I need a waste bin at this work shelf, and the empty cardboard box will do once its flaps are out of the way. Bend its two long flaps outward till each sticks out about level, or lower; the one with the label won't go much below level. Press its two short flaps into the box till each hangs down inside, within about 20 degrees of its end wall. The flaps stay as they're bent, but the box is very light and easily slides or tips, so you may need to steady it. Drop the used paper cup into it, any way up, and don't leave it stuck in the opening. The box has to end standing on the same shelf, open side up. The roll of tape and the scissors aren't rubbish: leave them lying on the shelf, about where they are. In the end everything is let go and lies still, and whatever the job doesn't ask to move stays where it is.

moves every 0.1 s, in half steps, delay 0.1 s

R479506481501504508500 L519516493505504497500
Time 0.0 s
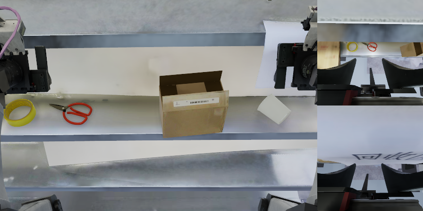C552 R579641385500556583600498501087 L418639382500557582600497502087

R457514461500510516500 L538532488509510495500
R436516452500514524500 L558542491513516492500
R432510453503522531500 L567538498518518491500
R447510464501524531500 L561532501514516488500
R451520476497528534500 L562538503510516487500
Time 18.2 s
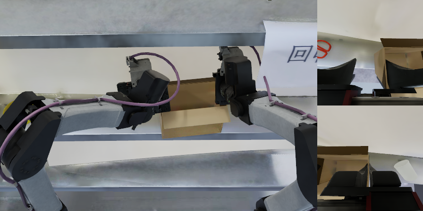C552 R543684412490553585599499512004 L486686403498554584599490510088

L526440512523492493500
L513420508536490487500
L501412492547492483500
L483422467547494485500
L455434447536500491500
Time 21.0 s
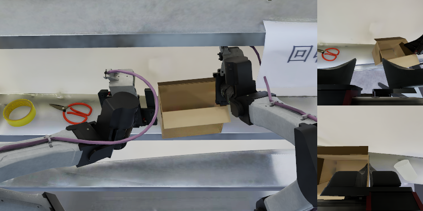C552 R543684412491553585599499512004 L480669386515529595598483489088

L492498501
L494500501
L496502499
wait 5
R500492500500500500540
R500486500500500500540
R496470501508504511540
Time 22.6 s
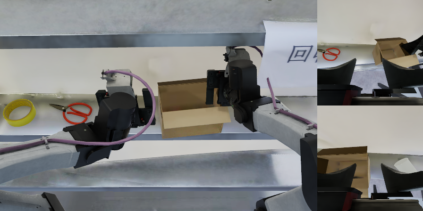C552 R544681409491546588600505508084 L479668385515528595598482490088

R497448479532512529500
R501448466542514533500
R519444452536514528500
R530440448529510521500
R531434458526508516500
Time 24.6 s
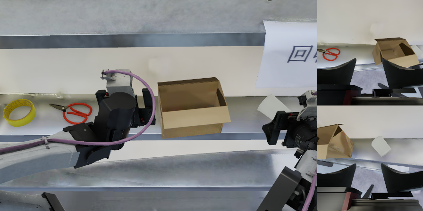C552 R582689382474536590596516521085 L479668385515528595598482490088

R536498514522454485500
R536506516524454485500
R540502528531458482500
R549502540536460479500
R551504550535462481500
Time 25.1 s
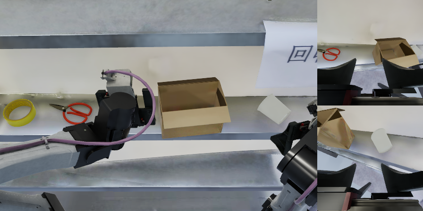C552 R588699381455536582589519540085 L479668385515528595598482490088

R556504559535464481500
R549490554536472479500
R546478559534476479500
R541470561531480484500
R541472563526482488500
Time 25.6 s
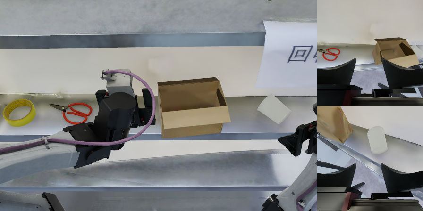C552 R596704387443533575582513556085 L479668385515528595598482490088

R532476555522484491500
R523476548519486493500
R509478546519488495500
R497480544517492496500
R490480541514494500500
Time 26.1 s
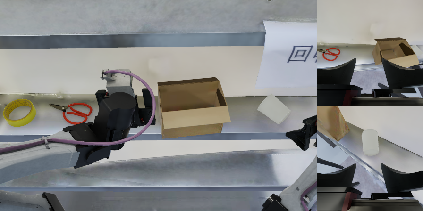C552 R601704393439533573578506562085 L479668385515528595598482490088

R484482536512496504500
R479482529507498509500
R474482526504498511500
R478476523504498513500
R481472517504496511500
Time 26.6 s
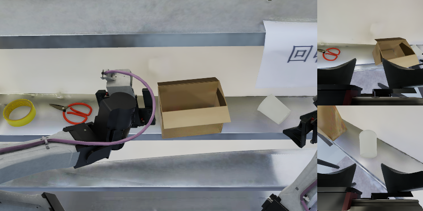C552 R600706397440533573578502563085 L479668385515528595598482490088

R487468516507496507500
R489468517509496505500
R491468519509496505500
R491468519509496505500
R491468519509496505500
R491468519509496505500
R491468519509496505500
R493470517510496503500
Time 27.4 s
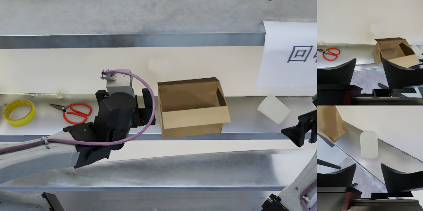C552 R599706397439532573577504563085 L479668385515528595598482490088

R500474514508498501500
R502480510506500499500
R505484509
R503486507
R503488507
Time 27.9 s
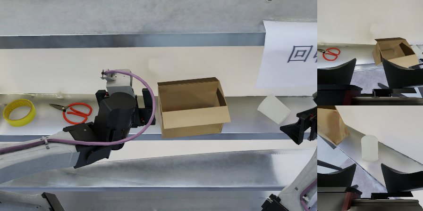C552 R598704398438529573577506564085 L479668385515528595598483490088

R503490507505498497500
R503490507505498497500
R505490509507498495500
R505490509507498495500
R505490509507498495500
R505490509505498495500
R505490507505498495500
R507490509505498495500
R507492509507500495500
R507492509507500495500
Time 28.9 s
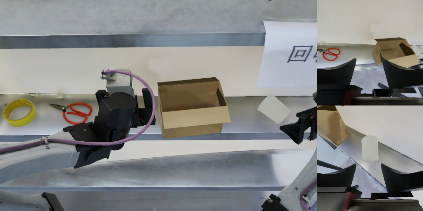C552 R598703398437528573577506564085 L479668385515528595598483490088

R503492507505500497500
R501494504
R501494504
R492494511507496491500
R483496518512496486500
